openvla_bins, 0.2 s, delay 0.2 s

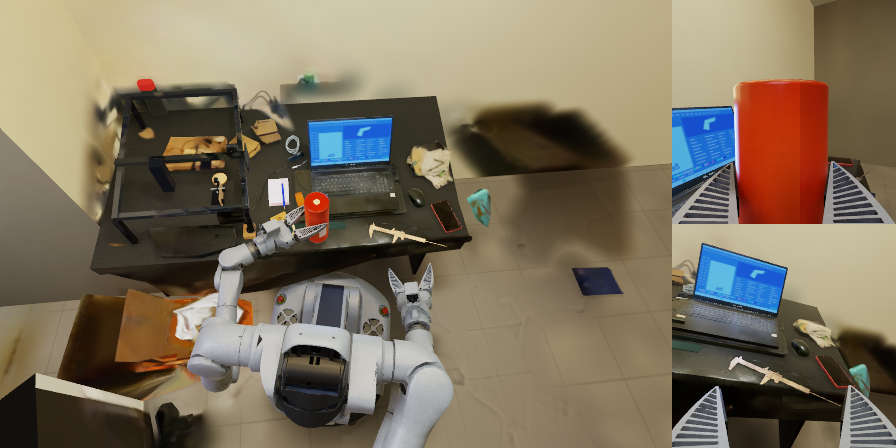R 244 150 1244, 7 -59 80, 97 -15 -20, 119. L -71 -30 1358, 83 -47 29, 55 73 -41, 91. Camera 1329, 2 -51 -86

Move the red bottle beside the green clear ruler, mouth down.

128 128 128 128 128 128 255 128 128 128 126 128 129 255
